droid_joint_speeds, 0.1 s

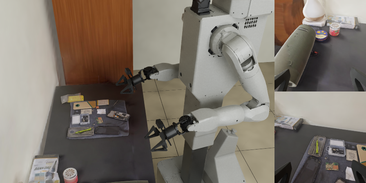R joints 30 -4 -3 127 -4 -26 1, 455 -243 274, 95 2 -33, 2 -100 1, 89. L joints -32 4 3 -126 4 26 1, 439 246 245, 92 -1 -38, -2 -100 -1, 89. Torso joints -167. Base. Camera 852 1254 1306, -27 -78 -56, -95 32 0

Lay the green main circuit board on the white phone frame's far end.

[0.00, 0.00, 0.00, 0.00, 0.00, 0.00, 0.00, 0.01, 0.00, 0.00, 0.00, 0.00, 0.00, 0.00, 0.00, 0.01, 0.000, 0.049, 0.017, 0.04]
